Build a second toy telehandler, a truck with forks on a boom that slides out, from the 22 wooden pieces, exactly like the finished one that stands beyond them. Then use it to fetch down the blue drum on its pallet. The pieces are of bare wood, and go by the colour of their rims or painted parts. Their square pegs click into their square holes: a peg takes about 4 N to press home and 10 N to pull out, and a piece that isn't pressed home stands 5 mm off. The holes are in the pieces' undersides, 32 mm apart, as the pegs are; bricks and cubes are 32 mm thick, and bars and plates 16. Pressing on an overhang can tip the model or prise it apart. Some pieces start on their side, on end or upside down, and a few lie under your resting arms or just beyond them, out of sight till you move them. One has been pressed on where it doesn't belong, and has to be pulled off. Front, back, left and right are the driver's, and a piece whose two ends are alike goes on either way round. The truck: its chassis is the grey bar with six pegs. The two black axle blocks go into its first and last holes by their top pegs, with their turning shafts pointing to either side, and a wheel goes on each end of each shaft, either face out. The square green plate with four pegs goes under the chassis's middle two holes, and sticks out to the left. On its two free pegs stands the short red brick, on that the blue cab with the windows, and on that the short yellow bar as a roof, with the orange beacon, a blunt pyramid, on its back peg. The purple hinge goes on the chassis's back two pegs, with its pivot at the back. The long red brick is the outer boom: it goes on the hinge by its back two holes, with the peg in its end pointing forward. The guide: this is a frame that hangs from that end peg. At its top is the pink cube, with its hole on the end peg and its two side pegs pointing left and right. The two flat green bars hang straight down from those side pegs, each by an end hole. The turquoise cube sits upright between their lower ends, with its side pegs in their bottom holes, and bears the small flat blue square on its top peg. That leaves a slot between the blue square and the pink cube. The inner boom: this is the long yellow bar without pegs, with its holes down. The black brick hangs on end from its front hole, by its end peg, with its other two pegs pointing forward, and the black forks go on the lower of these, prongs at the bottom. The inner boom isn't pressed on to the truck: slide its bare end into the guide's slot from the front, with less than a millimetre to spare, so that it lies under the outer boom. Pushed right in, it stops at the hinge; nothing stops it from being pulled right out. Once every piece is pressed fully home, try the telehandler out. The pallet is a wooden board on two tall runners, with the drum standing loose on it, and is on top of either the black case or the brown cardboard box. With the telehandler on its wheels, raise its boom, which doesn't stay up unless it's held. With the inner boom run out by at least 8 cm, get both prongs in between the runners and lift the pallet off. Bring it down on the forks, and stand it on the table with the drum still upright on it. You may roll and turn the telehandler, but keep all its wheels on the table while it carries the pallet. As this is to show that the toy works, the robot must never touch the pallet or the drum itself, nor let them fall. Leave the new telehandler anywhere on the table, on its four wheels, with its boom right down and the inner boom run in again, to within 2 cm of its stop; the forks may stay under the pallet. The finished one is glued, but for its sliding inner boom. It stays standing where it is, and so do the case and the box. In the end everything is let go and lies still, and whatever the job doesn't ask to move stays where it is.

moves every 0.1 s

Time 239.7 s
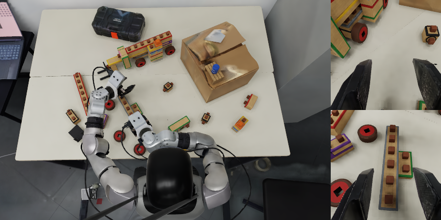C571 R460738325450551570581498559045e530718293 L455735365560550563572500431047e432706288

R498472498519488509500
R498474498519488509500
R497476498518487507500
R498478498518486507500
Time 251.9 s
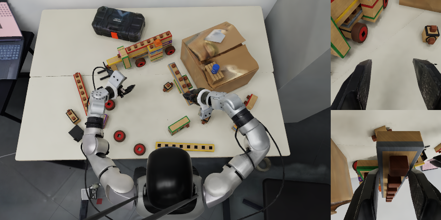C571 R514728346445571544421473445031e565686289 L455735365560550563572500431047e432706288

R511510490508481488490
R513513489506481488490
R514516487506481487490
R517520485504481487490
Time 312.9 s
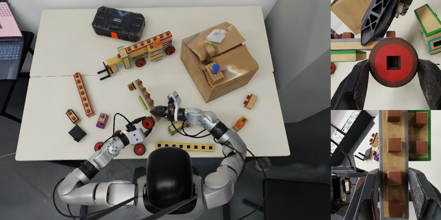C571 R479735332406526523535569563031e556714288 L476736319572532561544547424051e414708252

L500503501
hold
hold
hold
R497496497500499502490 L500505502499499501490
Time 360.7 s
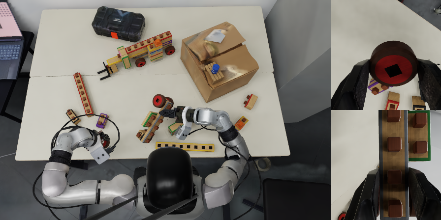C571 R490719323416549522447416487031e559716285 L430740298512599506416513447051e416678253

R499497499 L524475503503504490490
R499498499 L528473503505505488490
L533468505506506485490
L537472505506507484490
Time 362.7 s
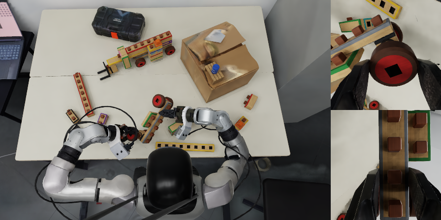C571 R489718322415549521448416487031e559716285 L463725303552584514423553465051e415679257

L503497501
L502497501
L503497500
L502497500
L501498500
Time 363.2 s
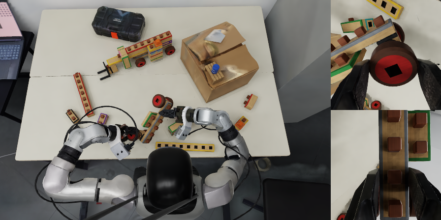C571 R489718322415549521448416487031e559716285 L463724303552584515423554466051e415679257

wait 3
L502501499
L504503498
L505506499
L504508500
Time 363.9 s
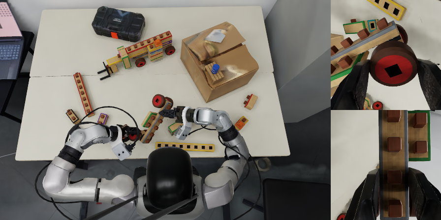C571 R489718322415549521448416487031e559716285 L465724303553584515423555466051e415679257

L501508500
L500505500
L499504499
L499503499
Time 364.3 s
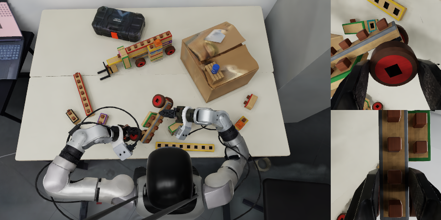C571 R489718322415549521448416487031e559716285 L465725303553584515423555466051e415679257

L499503499
L498503500
L498503500
hold
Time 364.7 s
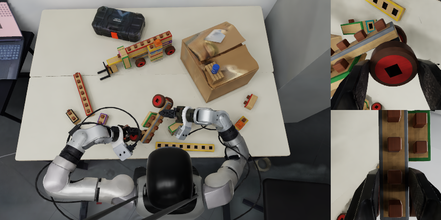C571 R489718322415549521448416487031e559716285 L465726303552584515423554466051e415679257

hold
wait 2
L501501500
L501502500
L501502500
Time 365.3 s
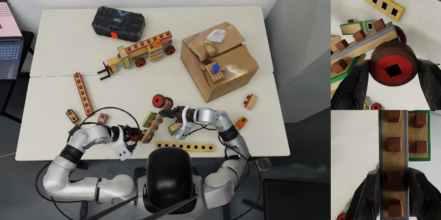C571 R489718322415549521448416487031e559716285 L465726303552584515423554466051e415679258

L501502500
L502503500
L503505501
L502504501
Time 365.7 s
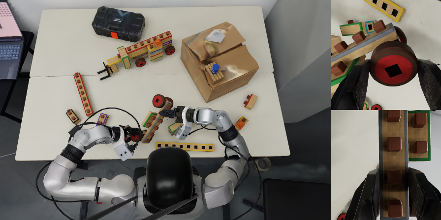C571 R489718322416549521448416487031e559716285 L466728303553584515423554466051e415680258

L500502501
hold
hold
R497494499500499503490 L502504500
R494489497499498506490 L504507499
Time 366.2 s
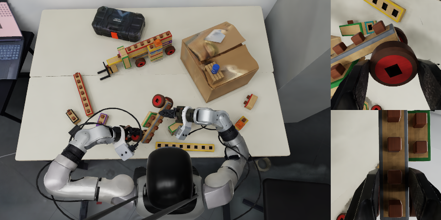C571 R489718322416549521448416487031e559716285 L466728303553584515423554466051e415680259

R492484496499498508490 L503507499499500500490
R488478494499497512490 L502505498
R490479495499497511490 L501503499
R491480496499498511490 L501503499
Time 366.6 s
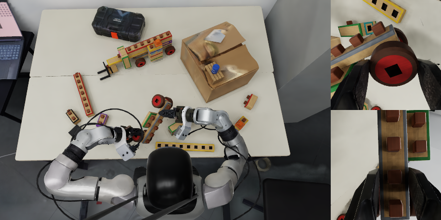C571 R489718322415549520448416487031e558716285 L467729303553584515423554466051e415680259

R491481495499497510490 L501503499
R491481495500497510490 L501503498
R494488497500498507490 L501502499
R497492498500499504490 L500501499
R499496499501499502490 L500500500
R499498499501500501490
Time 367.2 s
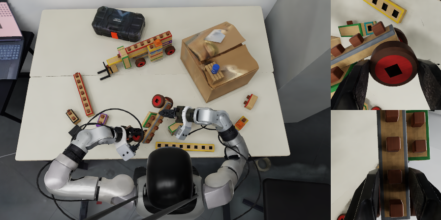C571 R489718322415549520448415487031e559716285 L467729303553584514423554466051e415680259

R499498500
R500500501500500500490 L500499500
R501503502500501499490 L500499501500500500490
R503505503500501497490 L500498501
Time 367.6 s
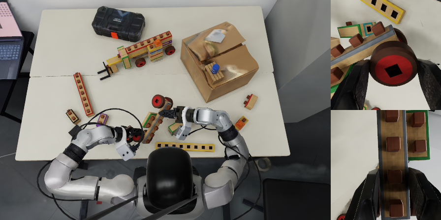C571 R489718322415549520448416487031e559716285 L467730303552584514423554466051e415681260

R505507503501502496490 L500498501
R505508503501502495490 L500497501
R505508503501502496490 L500498501
R505507503500501496490 L500498501
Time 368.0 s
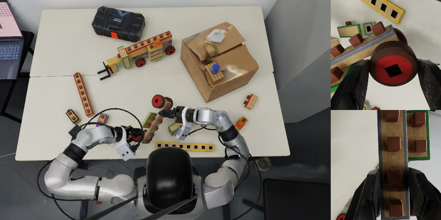C571 R489718322415549521448416487031e559716285 L467730303552584514423554466051e415681260

R505507503500501496490 L500497501
R505507503500502496490 L500498501
R505507503500502496490 L500498501
R504506502500502497490
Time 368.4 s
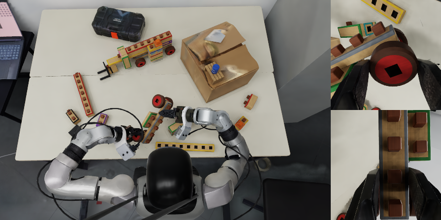C571 R489718322416550521447416486031e559716285 L467729303553584514423554466051e415681260

R503505502
R503505502
R503505502
R503505501
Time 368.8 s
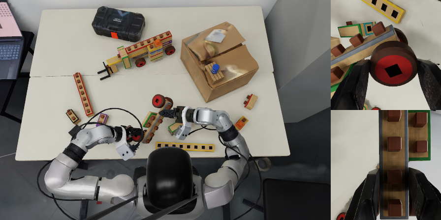C571 R489718323416550521447416486031e559716285 L467729303553584514423554466051e415681260

R503504501
R502503501
R502503501
R502503501
R500499500500500500490 L500500500
R498495499499499502490 L501500499
R498496498 L501500499501500500516
